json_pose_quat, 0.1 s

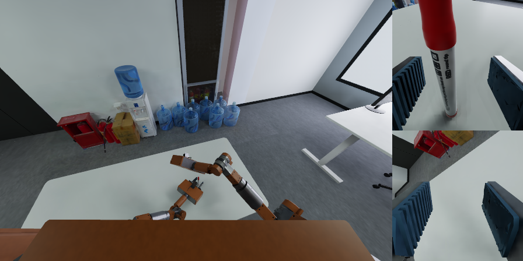R 435 111 400, 48 65 -59, 10 -71 -70, 40. L 471 -18 66, 75 -55 -37, -59 -81 0, 50. Base. Camera 59 0 1019, 71 0 -70, 0 -100 0
{"right": {"position": [0.435, 0.111, 0.400], "rotation": [0.377, -0.891, 0.048, -0.249], "gripper": 0.040}, "left": {"position": [0.471, -0.018, 0.066], "rotation": [0.173, 0.787, -0.256, 0.534], "gripper": 0.050}, "base": [0.000, 0.000, 0.000]}

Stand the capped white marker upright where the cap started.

{"right": {"rotation": [0.378, -0.890, 0.048, -0.249]}, "left": {"position": [0.461, -0.006, 0.068], "rotation": [0.170, 0.789, -0.256, 0.532]}, "base": [0.000, 0.000, -0.001]}
